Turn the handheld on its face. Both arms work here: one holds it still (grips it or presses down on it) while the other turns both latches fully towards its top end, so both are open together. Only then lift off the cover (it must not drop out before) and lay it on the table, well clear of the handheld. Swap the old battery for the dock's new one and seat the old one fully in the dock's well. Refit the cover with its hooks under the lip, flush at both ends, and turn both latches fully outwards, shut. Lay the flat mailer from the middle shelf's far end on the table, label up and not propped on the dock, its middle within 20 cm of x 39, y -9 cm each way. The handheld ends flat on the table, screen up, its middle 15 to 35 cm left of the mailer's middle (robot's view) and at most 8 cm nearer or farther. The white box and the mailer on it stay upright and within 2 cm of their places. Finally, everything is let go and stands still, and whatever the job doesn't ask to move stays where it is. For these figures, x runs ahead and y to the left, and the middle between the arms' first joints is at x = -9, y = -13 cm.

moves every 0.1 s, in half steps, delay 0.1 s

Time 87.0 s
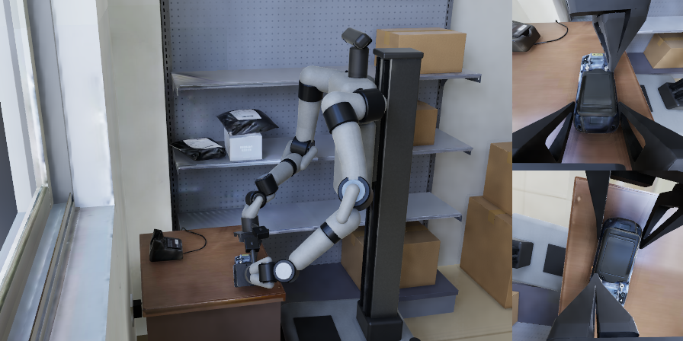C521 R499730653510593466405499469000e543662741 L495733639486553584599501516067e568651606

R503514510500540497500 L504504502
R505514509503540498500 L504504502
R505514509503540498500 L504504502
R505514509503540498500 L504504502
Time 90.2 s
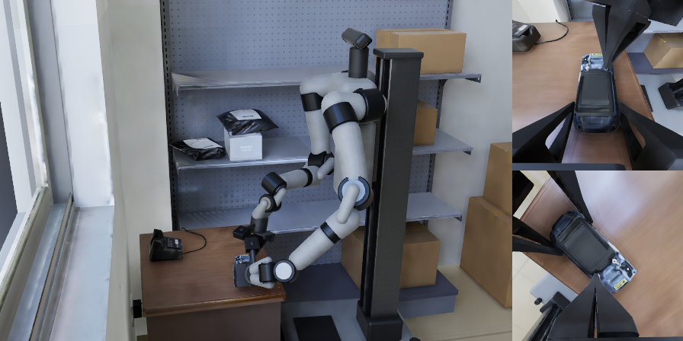C521 R495728653482596477419499558000e556668721 L495733638485553584599501517067e568651606

R475484494 L504504502
R482496494 L504504502
R485506497 L506504501
R483506498 L506504501
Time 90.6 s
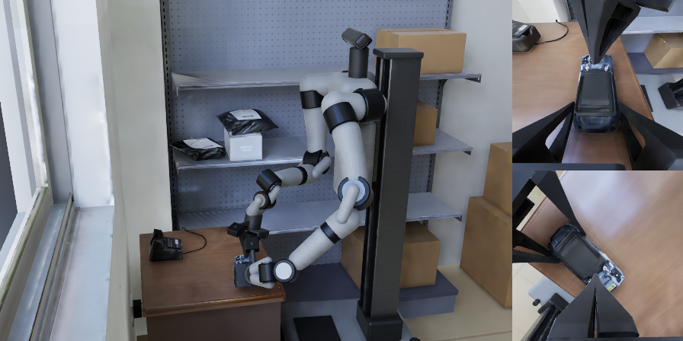C521 R491727653482596478418498558000e552667719 L495733638485553584599501517067e568651606

R485502494 L504504502
R487500493 L504504502
R488500494 L504504502
R488502494 L506504501
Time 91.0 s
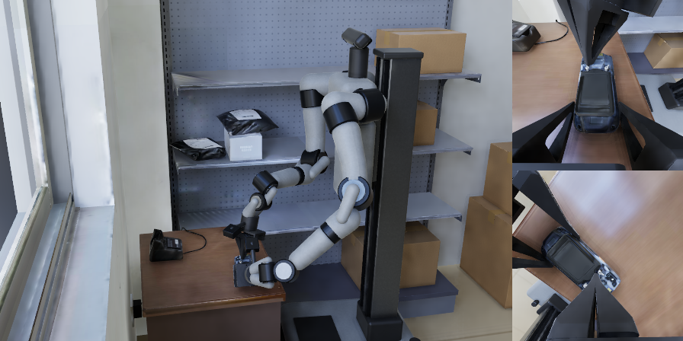C521 R489727652482596477418498558000e550666718 L495733638485553584599501517067e568651606

R488502494 L506504501
R492500496 L504504502
R496498495 L504504502
L504504502
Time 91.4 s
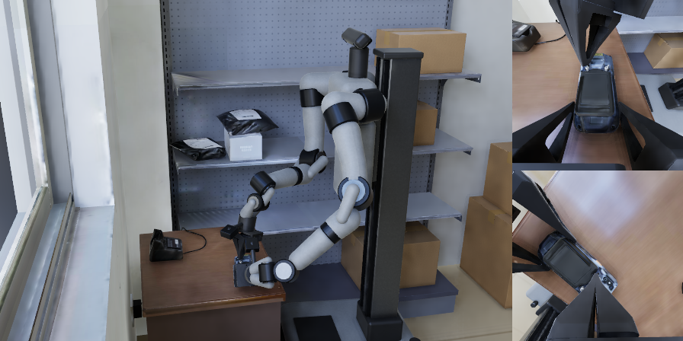C521 R487727652482596477418498558000e549666717 L495733638485553584599501517067e568651606

L504504502
L506504501
L506504501
L504504502
